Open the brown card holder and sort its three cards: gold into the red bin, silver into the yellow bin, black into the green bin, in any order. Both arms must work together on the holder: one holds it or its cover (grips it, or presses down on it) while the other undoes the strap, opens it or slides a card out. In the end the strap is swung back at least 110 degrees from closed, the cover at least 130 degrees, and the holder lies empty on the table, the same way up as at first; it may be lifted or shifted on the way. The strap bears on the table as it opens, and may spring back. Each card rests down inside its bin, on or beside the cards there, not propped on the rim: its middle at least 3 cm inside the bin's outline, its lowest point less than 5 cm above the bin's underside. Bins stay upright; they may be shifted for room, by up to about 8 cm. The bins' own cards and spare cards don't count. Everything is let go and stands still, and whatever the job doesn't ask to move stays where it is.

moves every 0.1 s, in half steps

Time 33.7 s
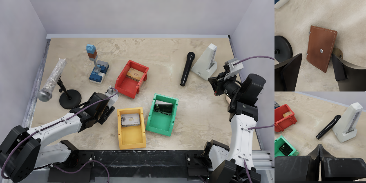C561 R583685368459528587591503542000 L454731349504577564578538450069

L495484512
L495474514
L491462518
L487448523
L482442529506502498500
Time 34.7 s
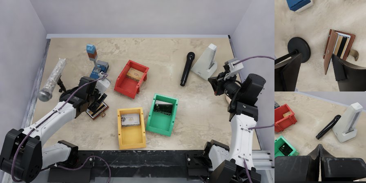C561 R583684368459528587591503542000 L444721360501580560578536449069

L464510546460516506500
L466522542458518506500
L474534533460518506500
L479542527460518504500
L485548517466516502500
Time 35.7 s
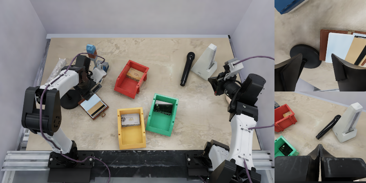C561 R583684368459528587591503542000 L436730370501596526572518433069

L555456443493506476500
L568470433493504472500
L574490422490502469500
L581504408488502467500
L568504423487500471500
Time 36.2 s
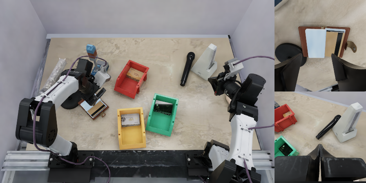C561 R583684368459528587591503542000 L447725359516596524572505431069

L568498429493500480500
L572496434497498486500
L572498432497498490500
L561510443498496492500
L544520458500492494500
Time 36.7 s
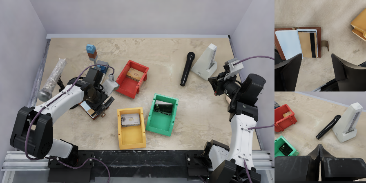C561 R583684368459528587591503542000 L458726349523595520570498429069

L525538473502492498500
L515544489504494498500
L497528512506494498500
L489516525506496498500
L480504531
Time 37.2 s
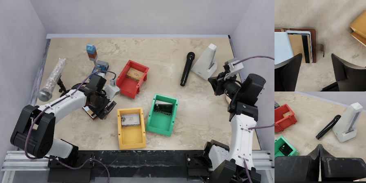C561 R583684368459528587591503542000 L459733346523595521573497432069

L472496533
L472490535
L478482537504506498500
L480480535502506496500
L481480527500508496500
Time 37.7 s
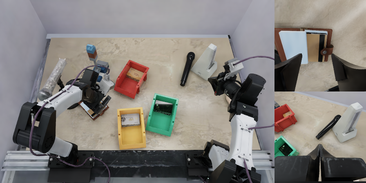C561 R583684368459528587591503542000 L452732353521595523575499434069

L479468489498508498500
L477454451496508498500
L487458447496508498500
L494468458498506496500
L500492468494506498500
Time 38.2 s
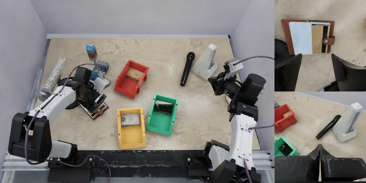C561 R583684368459528587591503542000 L449725351522594526574501433069

L501506472490504497500
L501506476492504498500
L503506478492504498500
L503504482494504498500
L503500490
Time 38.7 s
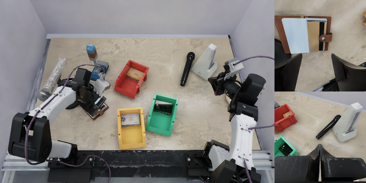C561 R583684368459528587591503542000 L449726349523595522573498432069

L502498496
hold
hold
hold
hold
